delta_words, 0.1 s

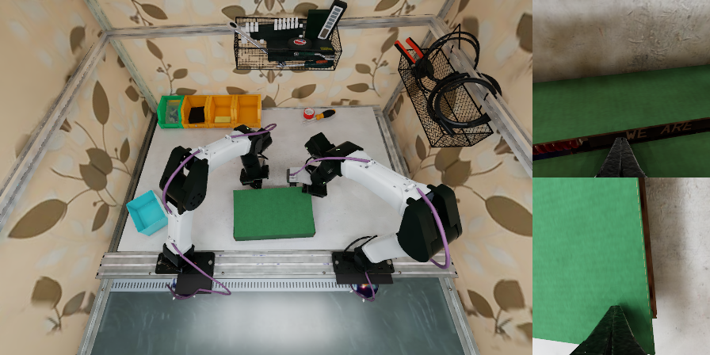R 113 714 340, -34 94 1, 7 2 100, 0. L -51 758 369, 18 93 -32, 98 -18 3, 0. Camera 840, -3 87 49, 100 4 0

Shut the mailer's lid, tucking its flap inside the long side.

R left 1 down 16 away 9 tipaway 1 ccw 1 L down 2 near 2 tipnear 1
